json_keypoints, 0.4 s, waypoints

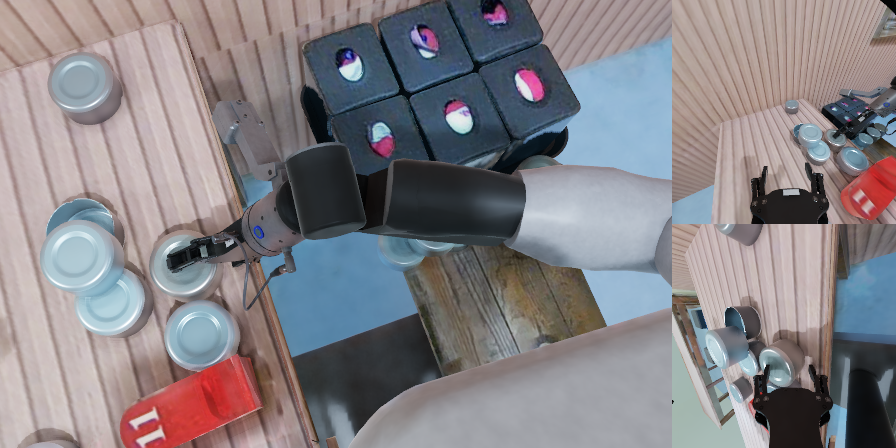R 323 165 39, 7 56 -83, -9 -82 -56, 70. L 262 435 185, 77 -28 -57, -36 -93 -3, 70. Camera 128 73 862, 22 -8 -97, -32 -95 0
{"right": {"points": [314.6, 98.2, 137.8, 326.9, 202.3, 63.9, 318.4, 128.0, 13.1]}, "left": {"points": [169.3, 468.4, 253.5, 245.7, 392.8, 183.6, 278.3, 477.0, 186.6]}}

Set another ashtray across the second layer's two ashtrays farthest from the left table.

{"right": {"points": [317.7, 72.6, 134.3, 330.4, 175.0, 58.3, 321.5, 100.1, 9.2]}}
